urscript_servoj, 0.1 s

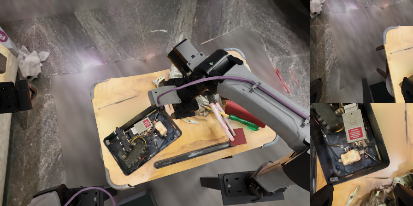R joints 36 100 86 -65 -23 -64, 253 -42 171, -9 43 -90, 98 22 1, 66. L joints 13 75 90 -78 7 11, 279 355 302, 48 -1 -88, 0 -100 1, 90. Camera 53 21 798, 33 -3 -95, -9 -100 0
servoj([0.6331, 1.7463, 1.5028, -1.1292, -0.4072, -1.1176]) # right
rq_move(66) # right
servoj([0.2218, 1.3008, 1.5785, -1.3582, 0.1152, 0.1918]) # left
rq_move(0) # left

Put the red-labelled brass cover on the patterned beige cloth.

servoj([0.6833, 1.8515, 1.6063, -1.1905, -0.4591, -1.2605]) # right
rq_move(67) # right
